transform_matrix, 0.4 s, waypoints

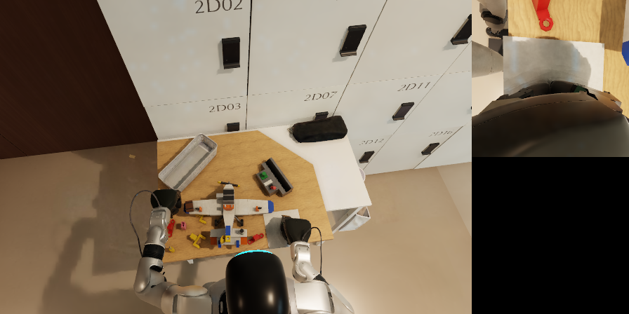R 236 -146 27, 17 35 -92, 98 6 21, 0, tips -27 81 126, -24 87 121, -56 43 54. L 336 229 58, -3 -16 -99, 98 -20 1, 0, tips 5 82 125, 0 85 127, 43 42 58. Camera -32 39 1115, 47 -3 -88, -7 -100 0
right matrix: -0.132 0.976 0.172 0.236 0.933 0.064 0.353 -0.146 0.333 0.207 -0.920 0.027; gripper: 0.000; thumb: -0.027 0.081 0.126; index: -0.024 0.087 0.121; middle: -0.056 0.043 0.054
left matrix: 0.203 0.979 -0.027 0.336 0.965 -0.204 -0.164 0.229 -0.166 0.007 -0.986 0.058; gripper: 0.000; thumb: 0.005 0.082 0.125; index: 0.000 0.085 0.127; middle: 0.043 0.042 0.058

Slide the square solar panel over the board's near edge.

right matrix: -0.127 0.979 0.159 0.219 0.935 0.065 0.348 -0.148 0.331 0.193 -0.924 0.024
left matrix: 0.198 0.980 -0.031 0.336 0.965 -0.201 -0.171 0.229 -0.174 0.004 -0.985 0.058
